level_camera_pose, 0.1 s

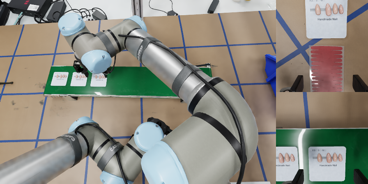R -223 700 396, 0 100 0, 100 0 -5, 83. L -2 768 78, 0 100 0, 86 0 -52, 79. Camera 811, -5 91 40, 100 5 0
R444675349500600500600500495083 L500692269500600500586500448079

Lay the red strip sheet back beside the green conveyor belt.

L499700269500600500586500448079
